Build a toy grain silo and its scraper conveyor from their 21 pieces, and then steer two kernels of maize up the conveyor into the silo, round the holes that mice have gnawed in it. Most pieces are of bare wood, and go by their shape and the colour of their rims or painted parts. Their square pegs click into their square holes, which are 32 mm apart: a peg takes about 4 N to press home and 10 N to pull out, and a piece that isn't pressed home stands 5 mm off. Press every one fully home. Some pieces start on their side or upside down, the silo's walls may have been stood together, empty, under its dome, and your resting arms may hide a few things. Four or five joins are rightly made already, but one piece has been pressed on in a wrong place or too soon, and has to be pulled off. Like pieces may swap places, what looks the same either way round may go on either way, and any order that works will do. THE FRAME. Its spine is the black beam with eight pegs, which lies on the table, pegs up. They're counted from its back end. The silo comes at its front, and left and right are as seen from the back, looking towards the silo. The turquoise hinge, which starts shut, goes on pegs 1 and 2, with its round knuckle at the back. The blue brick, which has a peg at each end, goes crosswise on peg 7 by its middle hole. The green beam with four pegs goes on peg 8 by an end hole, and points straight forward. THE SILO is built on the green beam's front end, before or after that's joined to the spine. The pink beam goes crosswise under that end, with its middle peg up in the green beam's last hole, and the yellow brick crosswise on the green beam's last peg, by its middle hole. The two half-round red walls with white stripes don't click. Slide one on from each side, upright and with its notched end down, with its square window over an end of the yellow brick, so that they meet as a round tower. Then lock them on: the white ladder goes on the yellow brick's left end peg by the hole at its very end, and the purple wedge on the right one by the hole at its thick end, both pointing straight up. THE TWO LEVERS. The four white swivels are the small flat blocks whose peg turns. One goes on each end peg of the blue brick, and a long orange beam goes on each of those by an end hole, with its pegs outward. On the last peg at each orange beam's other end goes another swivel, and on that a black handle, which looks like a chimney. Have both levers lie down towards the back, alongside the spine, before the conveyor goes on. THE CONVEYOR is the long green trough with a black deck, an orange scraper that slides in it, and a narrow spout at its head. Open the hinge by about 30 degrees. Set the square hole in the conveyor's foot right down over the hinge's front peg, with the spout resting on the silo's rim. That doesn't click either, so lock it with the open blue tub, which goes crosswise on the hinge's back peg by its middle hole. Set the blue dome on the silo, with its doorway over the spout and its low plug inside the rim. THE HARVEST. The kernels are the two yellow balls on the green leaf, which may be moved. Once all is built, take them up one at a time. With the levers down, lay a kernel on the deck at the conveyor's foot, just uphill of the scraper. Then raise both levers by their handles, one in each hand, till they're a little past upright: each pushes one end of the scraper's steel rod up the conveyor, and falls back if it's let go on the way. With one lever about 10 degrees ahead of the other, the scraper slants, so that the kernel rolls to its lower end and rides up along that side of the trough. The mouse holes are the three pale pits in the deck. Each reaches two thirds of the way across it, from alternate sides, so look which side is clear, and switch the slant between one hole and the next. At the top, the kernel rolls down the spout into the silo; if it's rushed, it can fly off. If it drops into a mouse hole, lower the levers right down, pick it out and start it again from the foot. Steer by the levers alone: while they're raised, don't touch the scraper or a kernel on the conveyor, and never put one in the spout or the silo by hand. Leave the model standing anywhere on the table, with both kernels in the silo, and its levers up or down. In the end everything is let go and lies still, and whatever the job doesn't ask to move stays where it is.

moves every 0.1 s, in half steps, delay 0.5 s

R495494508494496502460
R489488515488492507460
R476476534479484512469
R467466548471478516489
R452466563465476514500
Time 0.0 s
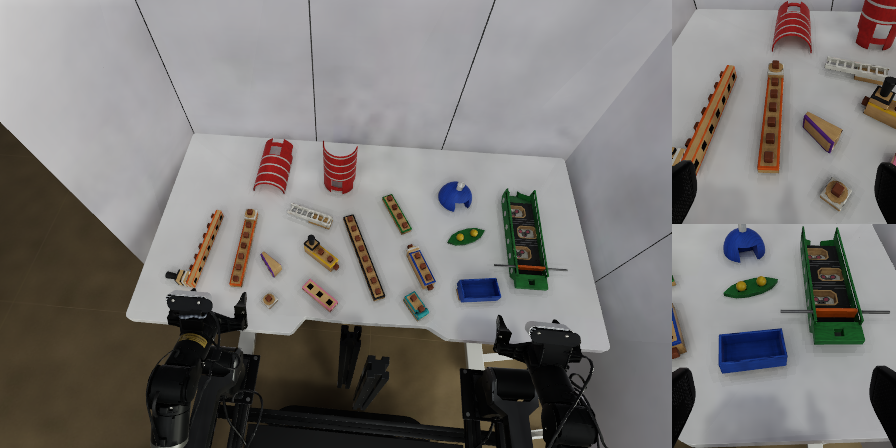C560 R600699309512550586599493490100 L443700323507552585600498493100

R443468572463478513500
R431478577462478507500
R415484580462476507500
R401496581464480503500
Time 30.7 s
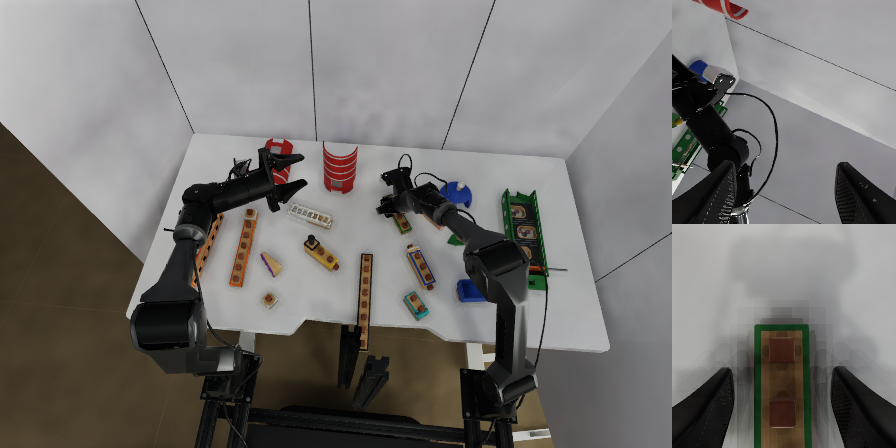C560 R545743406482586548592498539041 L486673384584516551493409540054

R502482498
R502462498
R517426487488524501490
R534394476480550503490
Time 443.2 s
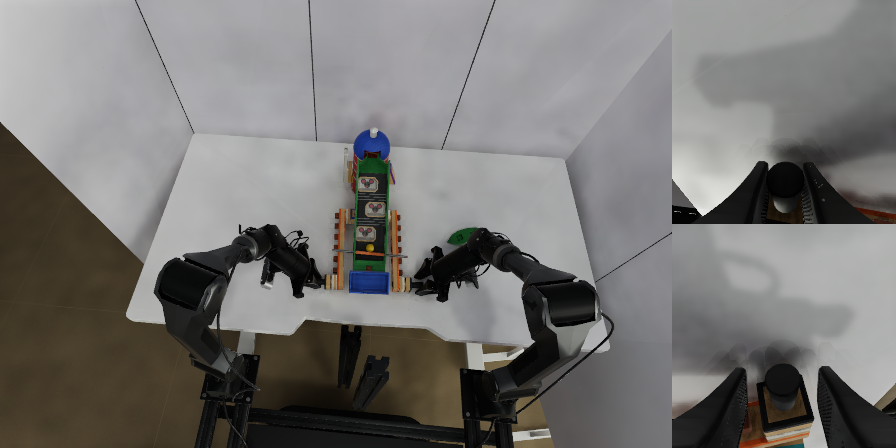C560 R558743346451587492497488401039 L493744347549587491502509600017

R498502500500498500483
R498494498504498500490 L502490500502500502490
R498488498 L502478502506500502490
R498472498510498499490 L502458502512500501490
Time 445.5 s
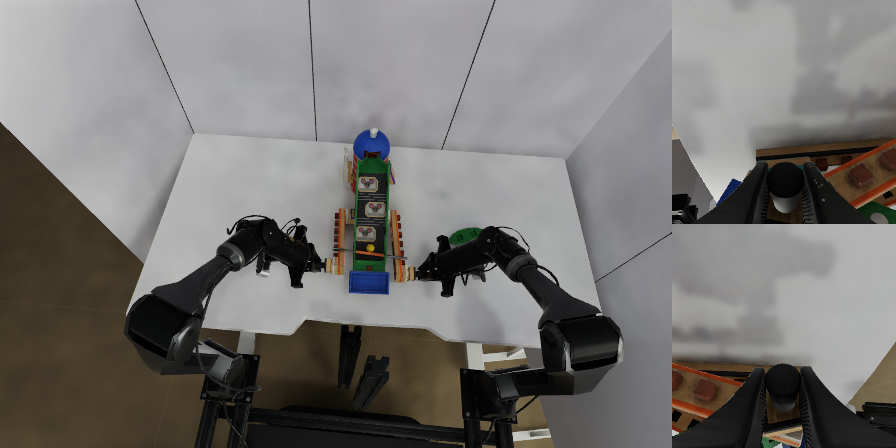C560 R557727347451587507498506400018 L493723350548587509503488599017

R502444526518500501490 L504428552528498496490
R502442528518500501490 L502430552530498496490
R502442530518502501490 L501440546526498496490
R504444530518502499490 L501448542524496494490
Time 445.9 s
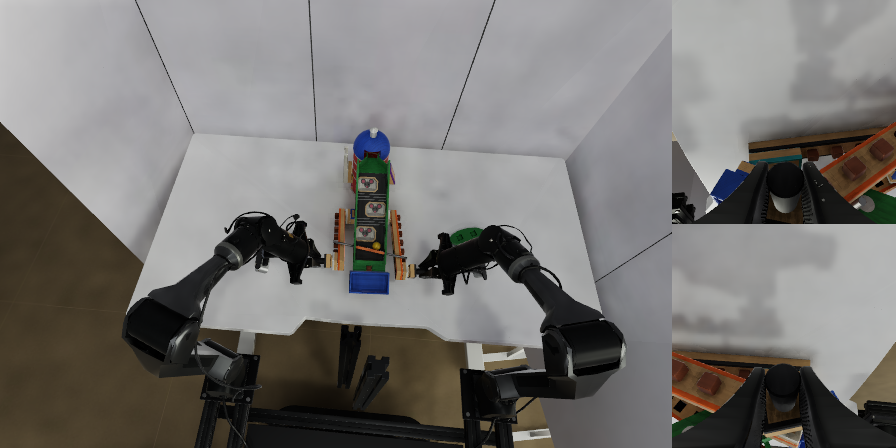C560 R557723348451587510498510401018 L493718352548587513503483598017

R504446532518502499490 L500462530518496495490
R503446536518502499490 L499474520514496495490
R503446538520504501490 L499486512510496495490
R505446540520504501490 L498496504506496496490
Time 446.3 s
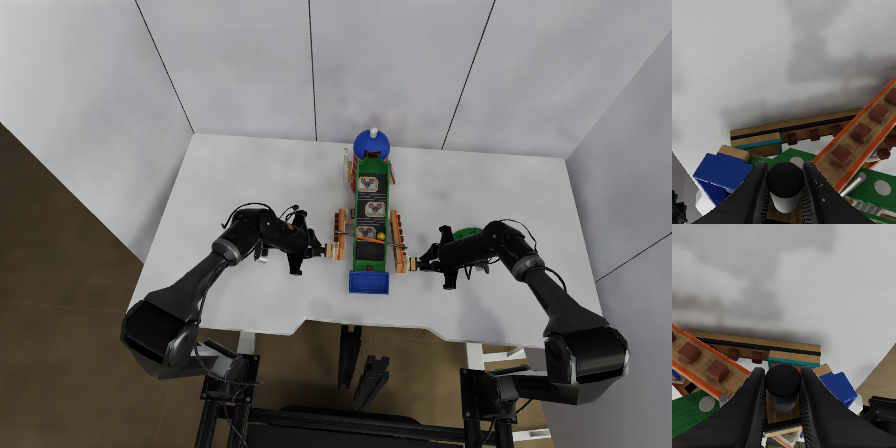C560 R557717351451586515500517401018 L493712356548586519504476597017

R505454536518504501490 L500498502504496496490
R504458534516504499490 L502494504506496496490
R506470526512504499490 L503486510508496495490
R505476520510506499490 L503482512510496495490
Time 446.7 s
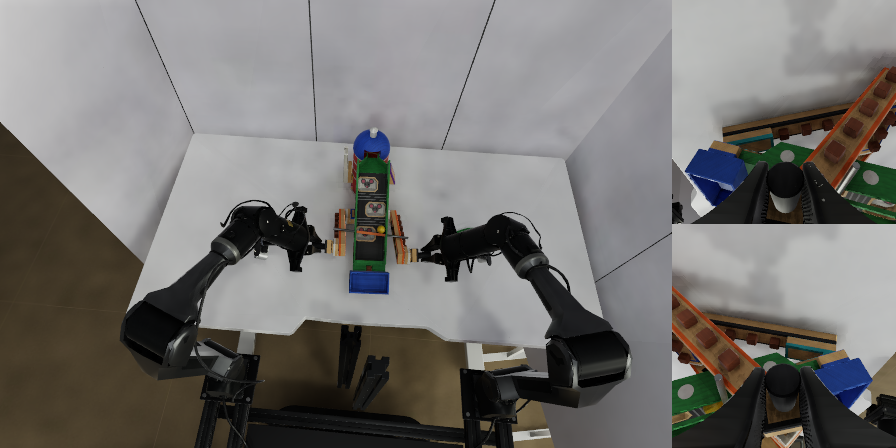C560 R557712354451585520501523403018 L493712356548585519504476597017

R505482516508506499490 L505478514510496493490
R505484516508506499490 L505478516510496493490
R505482516508504499490 L505478516510496495490
R505482516508504501490 L503478516510496495490
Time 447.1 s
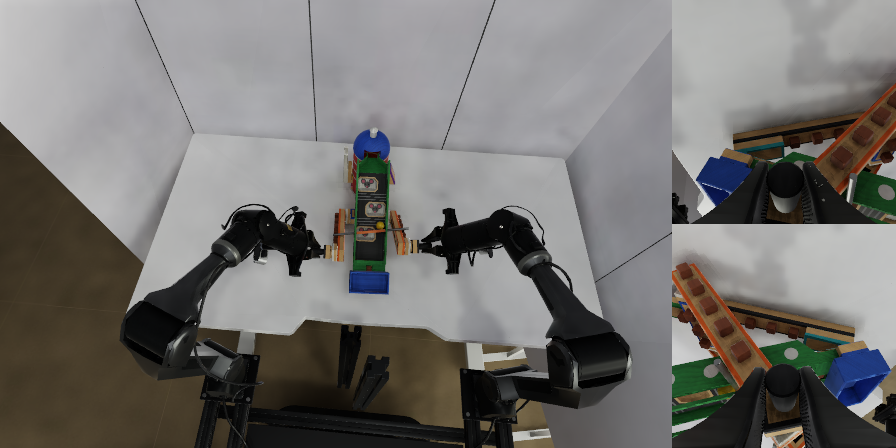C560 R557707357451584524501528404018 L493715354547586517504479598017

R505484514506504502490 L503478514510498495490
R505490510504504500490 L503482512508498495490
R502494506 L503486510506498498490
L503490508
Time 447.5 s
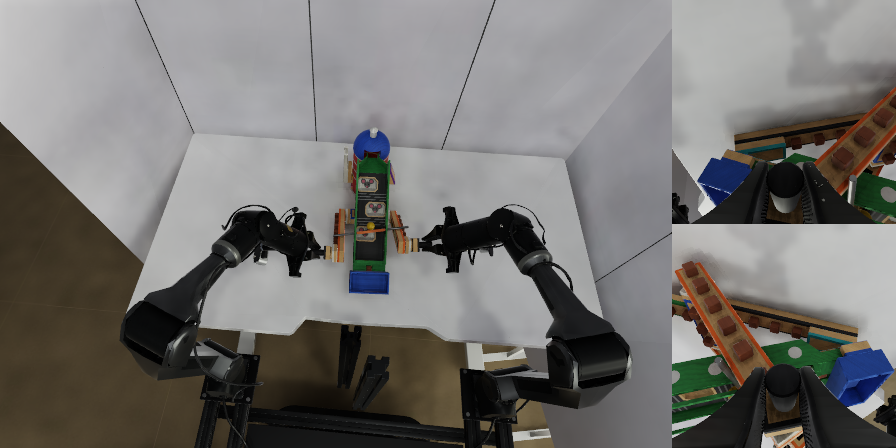C560 R557707358451584525501529404018 L493715354548586517504479598017

L500494504
hold
hold
hold
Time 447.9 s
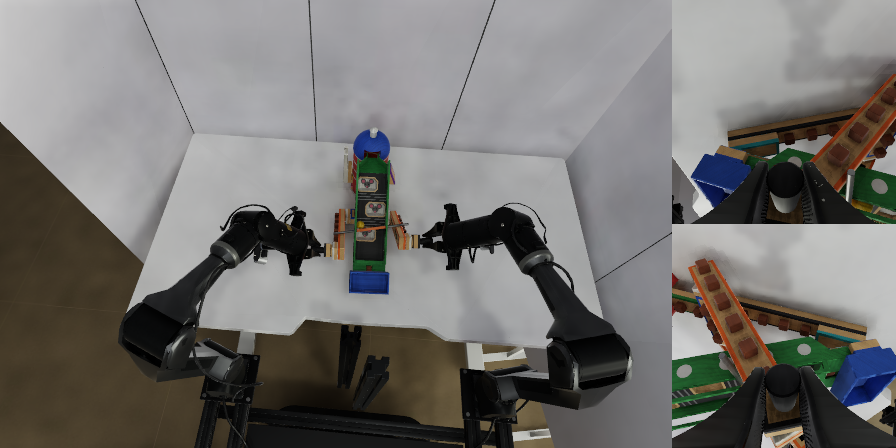C560 R557705359452583528500531405018 L493713355549585520503476597017

R498494506502500500490 L498496506502500500490
R499488512506500500490 L499490510504500500490
R500476528512500499490 L497478520510500499490
R501466540516500501490 L498470526512500499490
R500462552520500501490 L499462536516502501490
R500462558520498499490 L499458544520502501490
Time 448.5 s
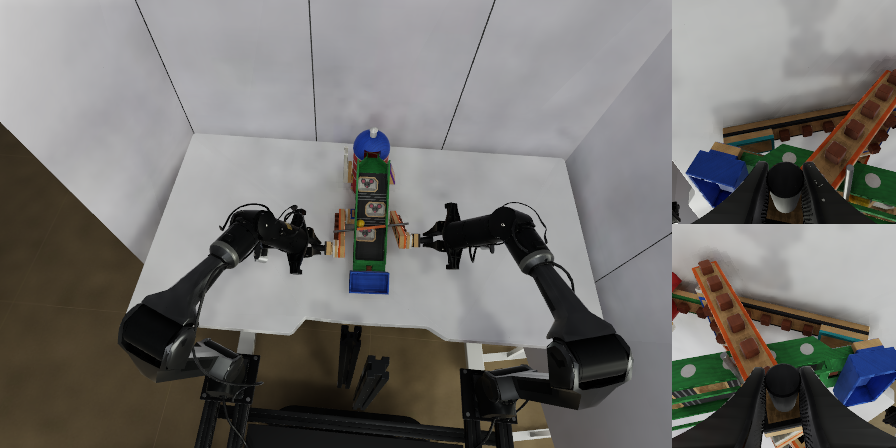C560 R557705359452583528499532405018 L493712356549585521502475597017

R498466558520496499490 L499458548520502501490
R500472556518496499490 L500460552520500501490
R499482544514496499490 L502466552518500501490
R498490534510498499490 L502470552518500501490
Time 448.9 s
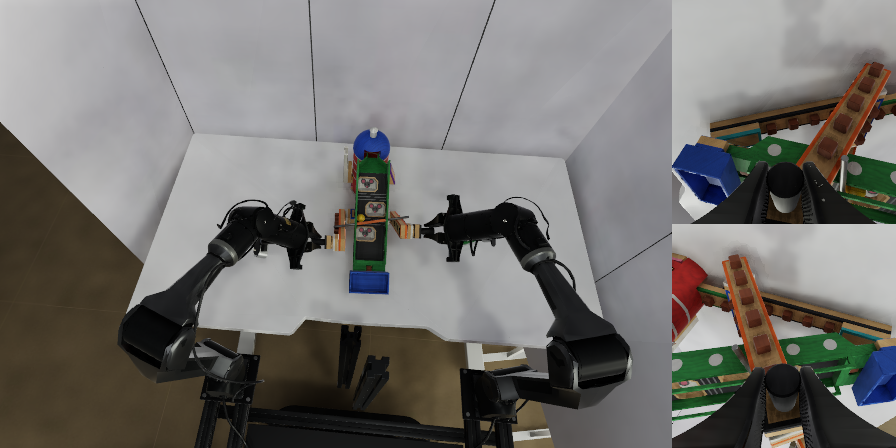C560 R558699365452580537497540409018 L493707360550583526501469595017

R499500512502498500490 L501474550518500501490
R498508494496498500490 L501476550516500501490
R498516476490498501490 L501478550516500501490
R497522464486498501490 L501480550516500501490
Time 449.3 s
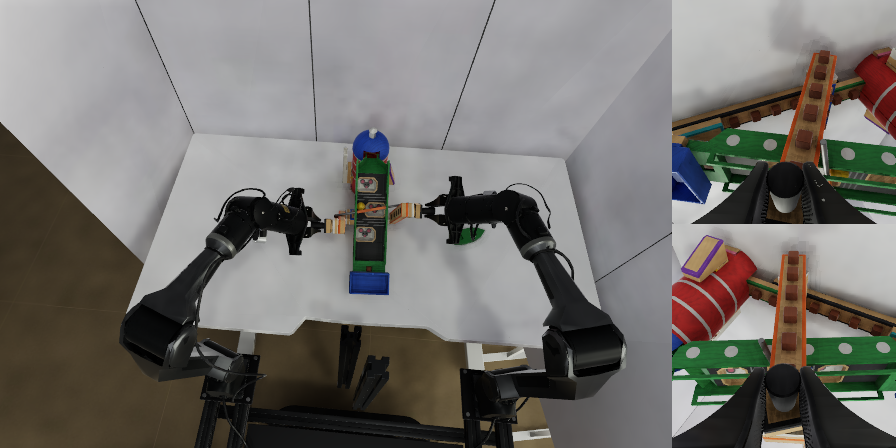C560 R558694375453575545498551414018 L493701367550579535502459591017

R497524460484496501490 L501484544514500501490
R495526458484496501490 L501488538512500501490
R496522466486496499490 L500494526508500499490
R496518472488496499490 L499496518506500500490
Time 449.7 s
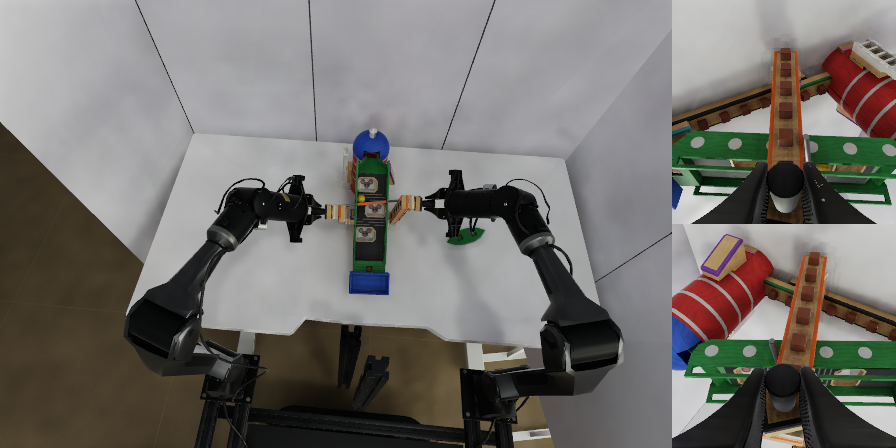C560 R558693376453575547498552415018 L494696375550576542502451587017

R496516478490496499490 L501498514
R498516478492496499490 L501500512
R499516480492494499490 L501500512
R499516480492494499490 L501500512
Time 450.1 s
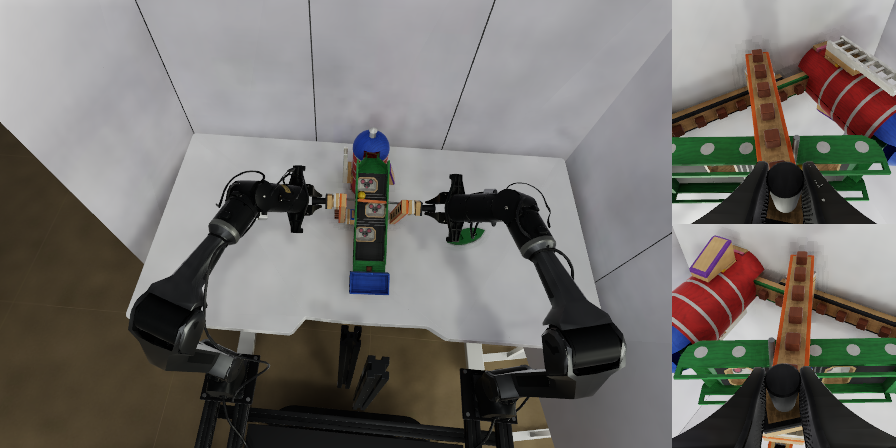C560 R558694374453576545497550413018 L494695379550574545502447585017

R499514484492496499490 L501500508
R497510488494496498490 L500502506
R498508494 L500502502
R500506498
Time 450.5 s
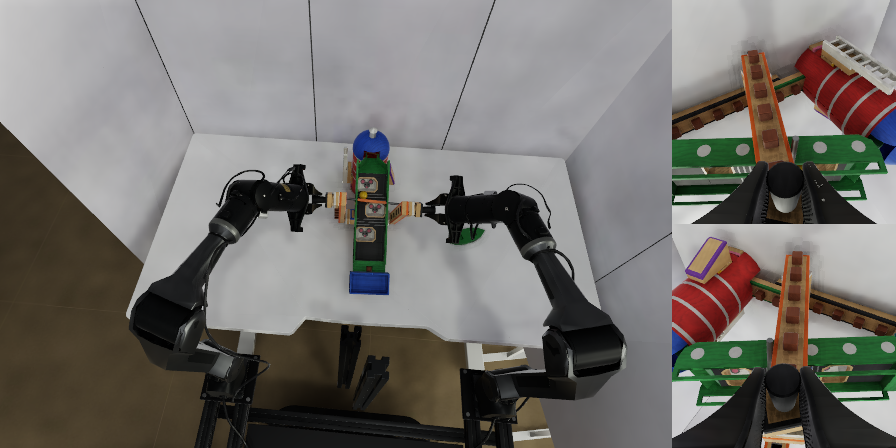C560 R558695373452576544496549413018 L494694379550573545503446584017

hold
hold
hold
hold
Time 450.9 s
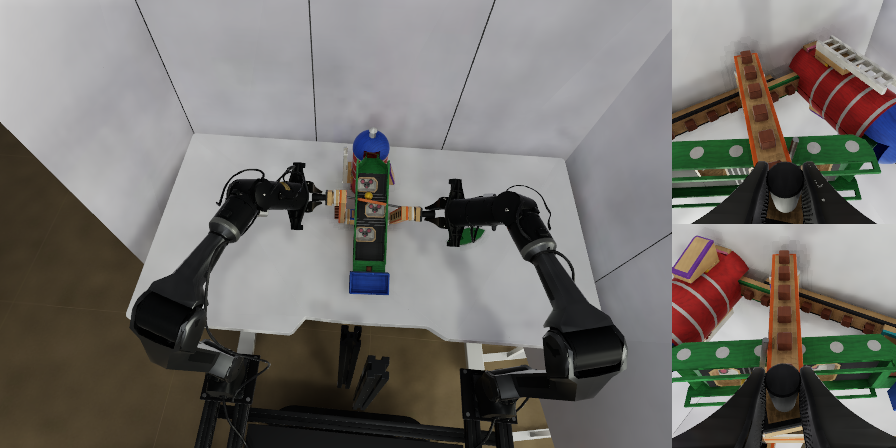C560 R558696371452578541499546411018 L494694380551573547502445583017

hold
R500500506502500500490 L500500504502498500490
R501496510504500500490 L501498508
R500490522508500499490 L500494522508498501490
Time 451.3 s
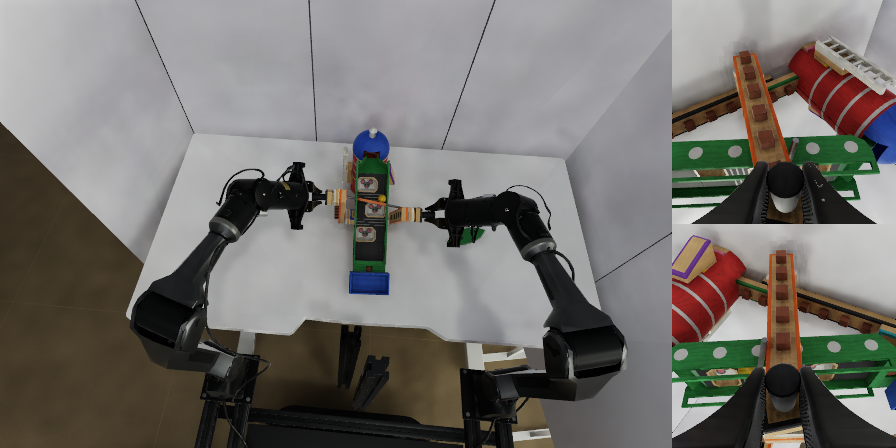C560 R558696371452578541499546411018 L494694380551573547502445583017

R501484536512500501490 L500490532510500501490
R502476552518500501490 L499488546514500501490
R502474564522502500490 L500488554518500501490
R503474572522504500490 L500490554518500501490
R503476574522504500490 L502492552518500501490
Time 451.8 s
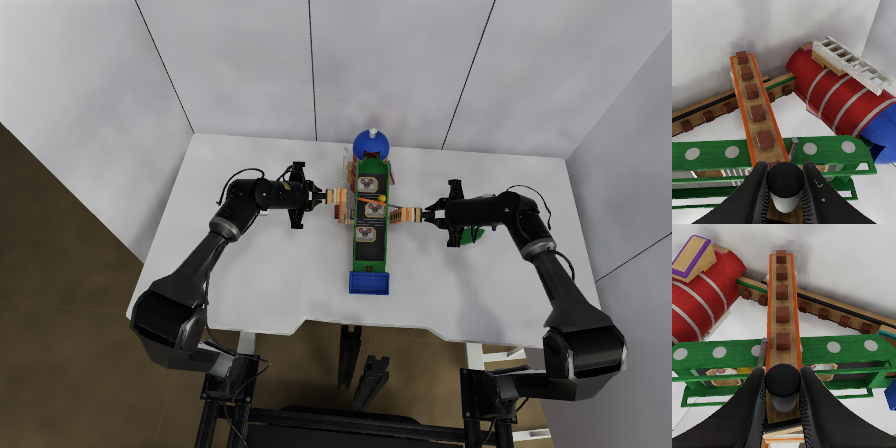C560 R558696371452578541499546411018 L494694381551572548501444583017

R503482568520504501490 L501496544514500501490
R502486560518502501490 L501498536512500499490
R502490552516502501490 L500498526508500499490
R503494548514502501490 L499500518
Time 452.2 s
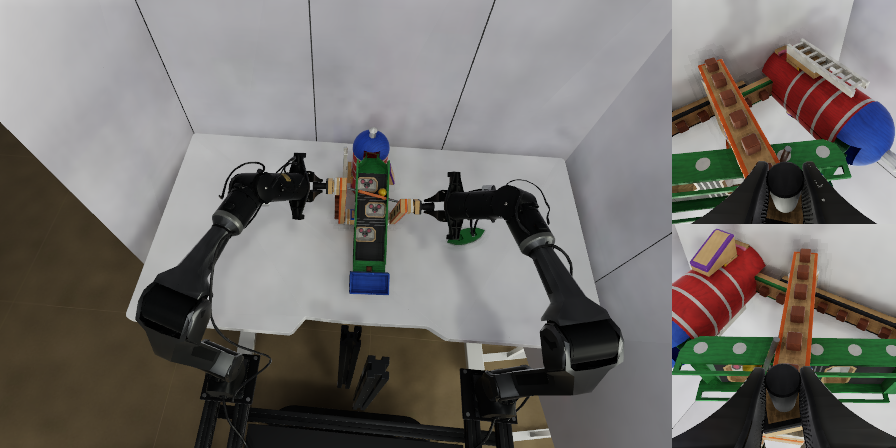C560 R558693378452574547501554416018 L494692389550568554502437578017

R501496544514500501490 L499500514504500500490
R501496542512500501490 L499500512
R501498538512500501490 L501500510
R501498536510500499490 L501500508
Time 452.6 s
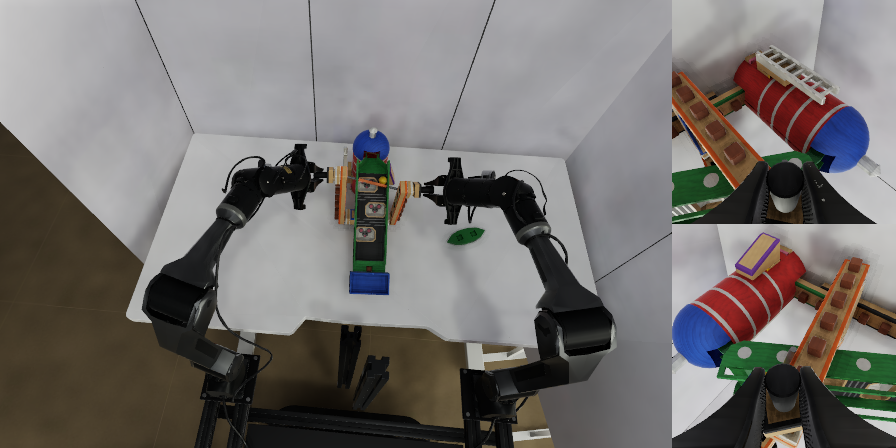C560 R558690388452569555500562422018 L494692396550564559502432573017

R500498528508500499490 L500500506502500500490
R500500522506500500490 L498500504
R501500514
R501500510
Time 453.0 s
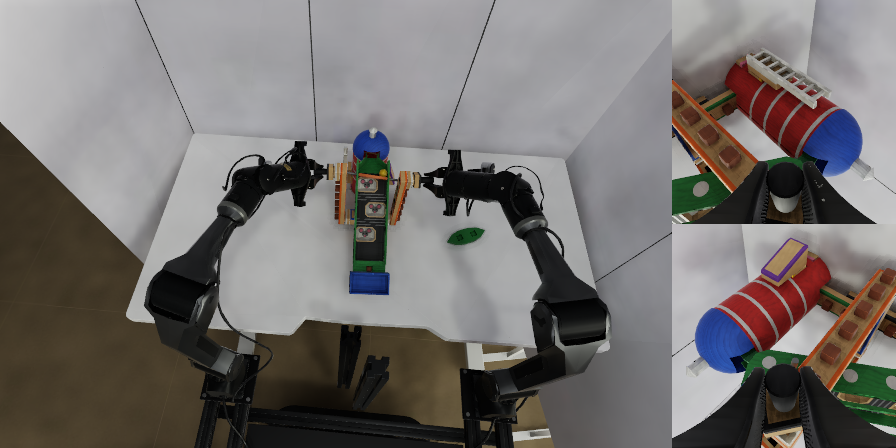C560 R558690393452565558500567425018 L494692398551563559502431572017

R501500508
R498500506
R498500506
R500500506
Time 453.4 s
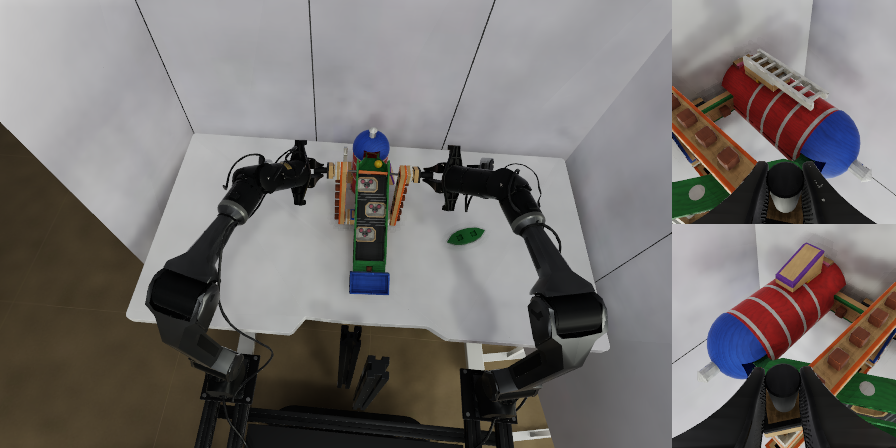C560 R558690396452564561500569428018 L494692398551562559502430572017

hold
hold
hold
hold
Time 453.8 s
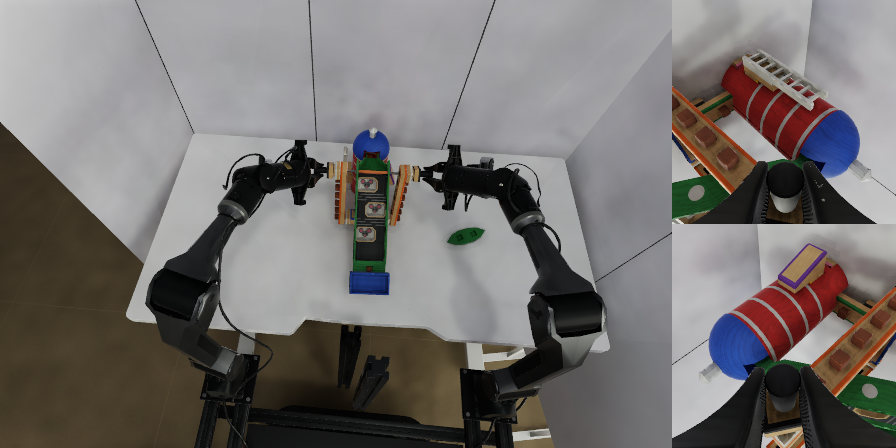C560 R558690396452563561500569428018 L494692398551562560502430571017

hold
hold
hold
hold
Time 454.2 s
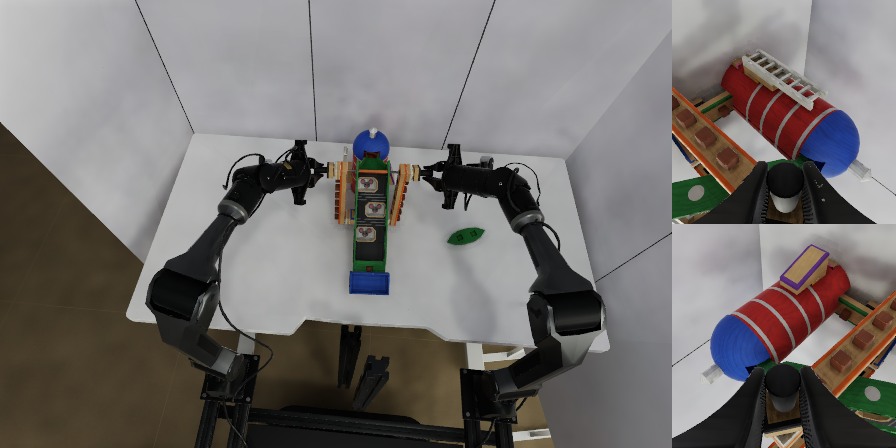C560 R558690397452563561500569428018 L494692398551562560502430571017

hold
R500500494 L500500494
R499500488496500500490 L501500488496500500490
R500500470490500501490 L500502470490500501490
R499502454486500501490 L499502454486500501490
R499504432480500501490 L499506432480502501490
R496508416476498500490 L500510416476502502490
R495518402470498500490 L499518404470502502490
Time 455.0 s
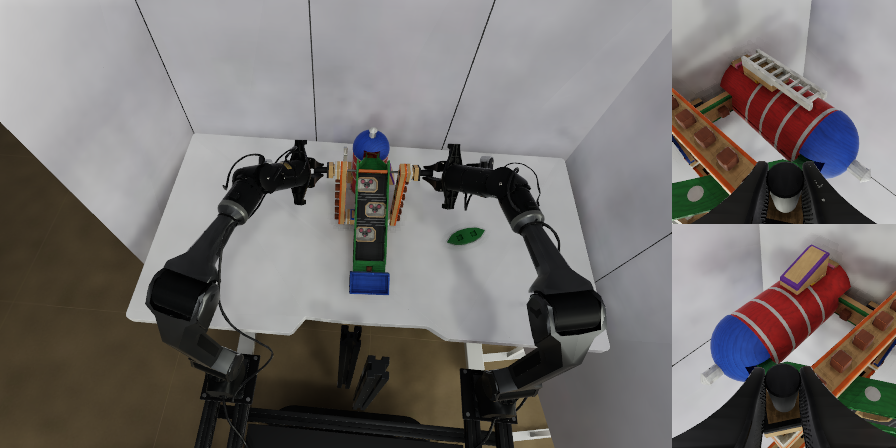C560 R559690397452563561500569428018 L494692398551562560502430571017

R495526394468498500490 L501528396466502502490
R494538388464498501490 L500540390464502503490
R492548386462498501490 L498550388462502505490
R492562388460498501490 L498564388460504505490
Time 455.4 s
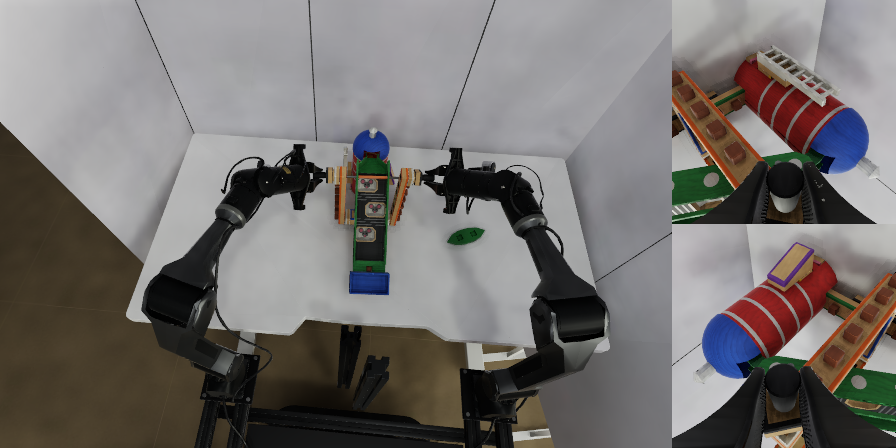C560 R559691390452567557498564423018 L494692392550566556500435576017

R494572390460498499490 L496574390458504505490
R497580400462500499490 L497586396456504505490
R498586412462502499490 L497594400456502505490
R499584428466502500490 L498600410456502505490
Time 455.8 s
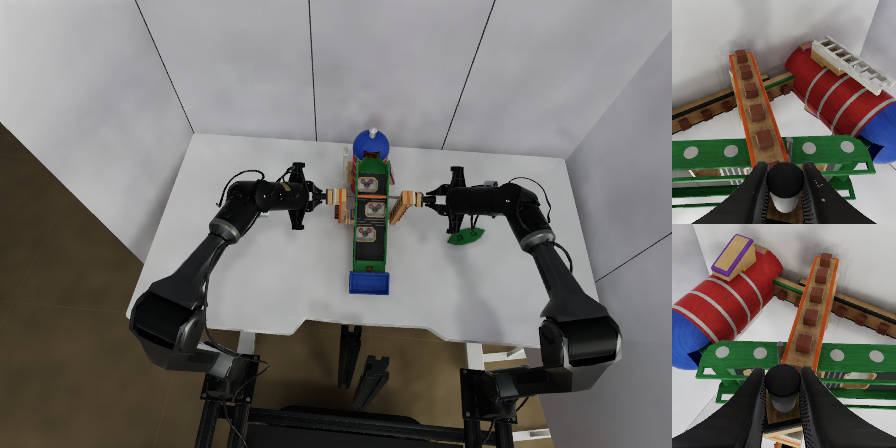C560 R558694375451575545498551414018 L494695377551573545500448585017

R498578440470504502490 L498598420460502505490
R497572454474502502490 L500592438464502503490
R495568462478502504490 L502588448466502502490
R496566470480500503490 L501584458468502502490
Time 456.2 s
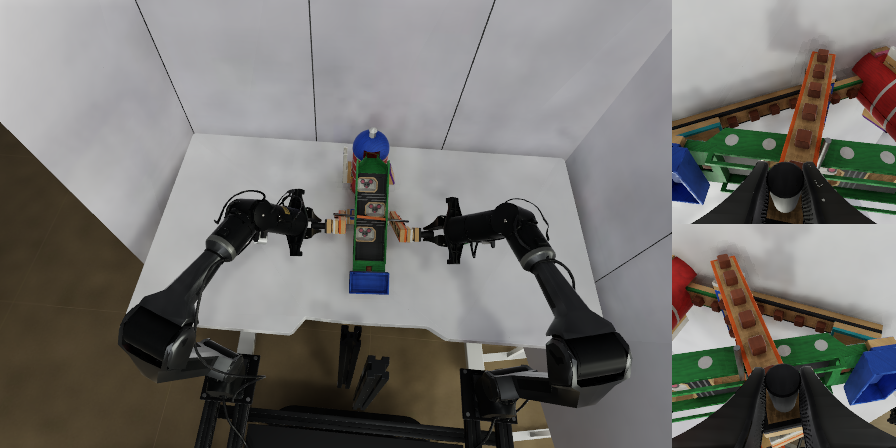C560 R558707358451584525501529404018 L493706362550581530501465594017

R496564474480500503490 L499582464470502502490
R495564480478500504490 L500582472472502502490
R495566482478500504490 L500584476472502502490
R495564488480500503490 L501578482474502502490
